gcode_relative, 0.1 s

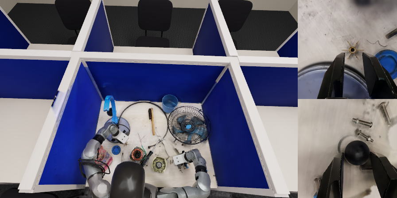R 194 -245 12, -14 40 -91, 95 30 -1, 32. L 285 119 59, -26 -40 -88, -85 52 2, 23. Camera 56 -48 1059, 49 2 -87, 7 -100 1

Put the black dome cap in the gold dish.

T1 G91 G1 X-0.3 Y0.5 Z2.5 A0.1 B-0.1 C-0.2 S0.0
T2 G91 G1 X0.0 Y0.0 Z0.0 A0.0 B0.0 C0.0 S24.0
